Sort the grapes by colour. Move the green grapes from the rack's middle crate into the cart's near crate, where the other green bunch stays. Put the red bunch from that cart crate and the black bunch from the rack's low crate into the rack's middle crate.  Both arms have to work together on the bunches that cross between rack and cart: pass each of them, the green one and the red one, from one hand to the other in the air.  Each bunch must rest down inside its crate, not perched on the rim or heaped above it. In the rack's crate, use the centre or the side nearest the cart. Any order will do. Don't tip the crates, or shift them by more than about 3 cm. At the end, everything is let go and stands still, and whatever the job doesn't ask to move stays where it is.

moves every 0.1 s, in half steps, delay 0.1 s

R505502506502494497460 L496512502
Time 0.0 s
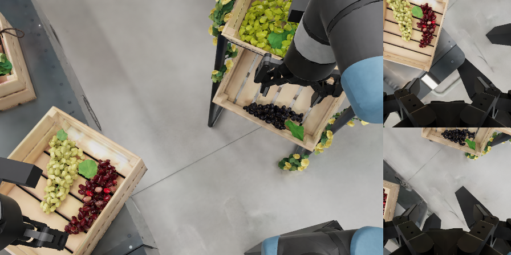C566 R548628323501600501598499478085 L438632260502600497598498479085

R512506514506488495460 L492524504501502498500
R530512533512472486460 L480558511501508496500
R545520551518458481490 L468590514502512494500
R568530577528438471470 L453636521502516490500
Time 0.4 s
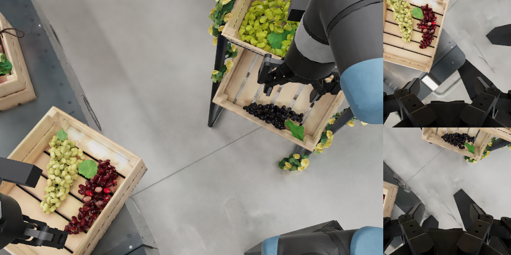C566 R550629326504600505599497485060 L436636262502600498597497477085

R585538598535422464485 L443672526505520486500
R599546613540410457500 L432702531506524485500
R608548622543402452500 L427720532507526483500
R611548624546398449500 L422732531507528483500
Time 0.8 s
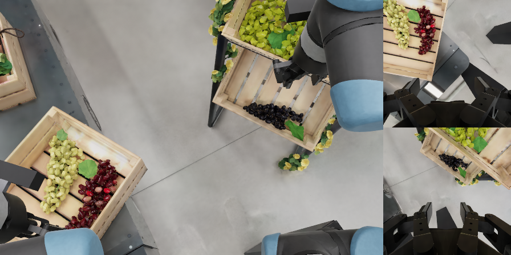C566 R560633338514596523597482517045 L429656266508600500595493469085

R614548626547396450500 L422736531507528483500
R613548625548396448500 L421738530505530482500
R613548625548396448500 L421740530505530482500
R602544613543406452500 L421740530505530482500
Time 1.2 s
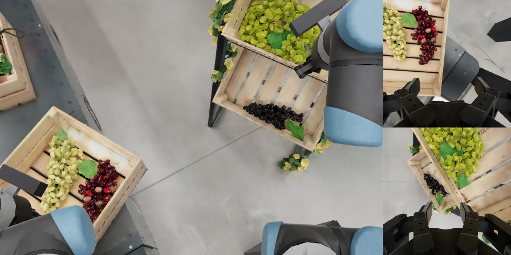C566 R571638353517587546579460546045 L420680270514599502590488459085

R593540601538414456500 L422740531505528482500
R573532578530434465500 L423738529508528481500
R555526558524450473500 L424734532508528481500
R535518534514468483500 L431712530507526483500
